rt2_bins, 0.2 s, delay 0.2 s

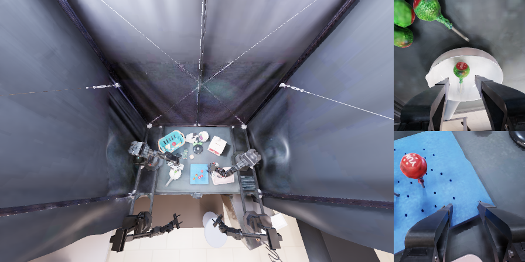R -81 -97 30, 34 73 -59, 91 -41 2, 32. L -101 223 53, -24 9 -97, -27 -96 -2, 33. Camera -252 44 1246, 44 -3 -90, 0 -100 3

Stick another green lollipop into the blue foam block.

0 128 128 128 128 128 128 128 127 129 123 128 129 128 121
